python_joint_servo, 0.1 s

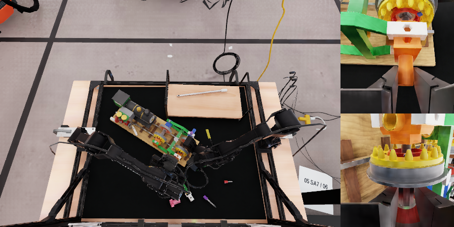R joints 20 104 46 6 38 -52, -31 -57 63, 41 67 -61, 32 52 79, 16. L joints -27 134 103 -56 -40 -84, -112 1 60, 55 -35 -76, -53 -85 0, 15. Camera -297 6 1043, 41 1 -91, 1 -100 -1
right.servo_j([0.347, 1.811, 0.798, 0.106, 0.661, -0.908])
right.gripper.move(0.016)
left.servo_j([-0.477, 2.340, 1.805, -0.972, -0.704, -1.469])
left.gripper.move(0.015)

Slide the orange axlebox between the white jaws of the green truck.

right.gripper.move(0.000)
left.servo_j([-0.468, 2.338, 1.800, -0.962, -0.703, -1.457])
left.gripper.move(0.000)
